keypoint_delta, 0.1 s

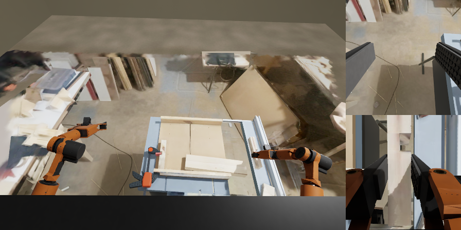R 469 863 386, -3 92 39, 100 6 -5, 24. L -387 708 494, -1 68 73, 100 0 1, 73. Base. Camera 987, 0 79 62, 100 0 0

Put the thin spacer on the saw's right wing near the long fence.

R542496484522502503501497504 L500500500 B500500500
